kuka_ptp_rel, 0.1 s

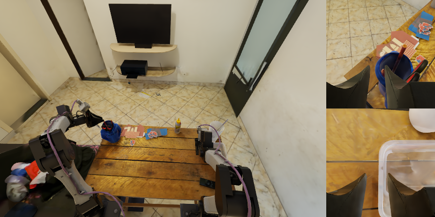R joints -3 83 36 -2 4 -6, 326 -293 43, 64 -10 -76, -1 -99 12, 32. L joints 32 114 90 -38 74 57, 447 355 187, 62 -75 -24, -76 -65 6, 23. Camera -88 -64 832, 70 2 -71, 3 -100 0

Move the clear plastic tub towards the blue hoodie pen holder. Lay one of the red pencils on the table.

R: PTP_REL {A1 -0.05, A2 0.20, A3 0.00, A4 0.23, A5 -0.03, A6 -0.04}
R: GRIP(31.7)
L: PTP_REL {A1 -0.04, A2 0.30, A3 0.30, A4 -0.56, A5 0.14, A6 0.51}
L: GRIP(21.6)
